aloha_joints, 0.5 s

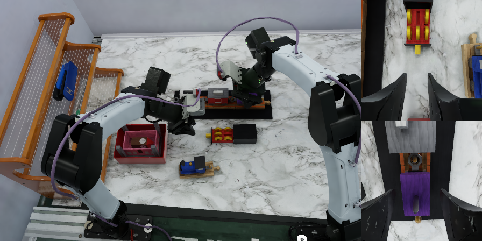R joints 23 129 111 -58 -23 -65, 429 -77 48, 2 46 -89, 100 1 3, 67. L joints -20 96 60 -30 46 58, 299 93 71, 3 -77 -63, -100 -5 1, 30. Camera -128 5 865, 49 14 -86, 8 -99 -12
[-0.341, 1.669, 1.041, -0.521, 0.803, 1.009, 0.35, 0.398, 2.258, 1.939, -1.007, -0.404, -1.138, 0.79]

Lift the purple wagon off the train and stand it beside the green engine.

[-0.341, 1.669, 1.041, -0.521, 0.803, 1.009, 0.35, 0.396, 2.249, 1.934, -1.005, -0.411, -1.138, 0.79]
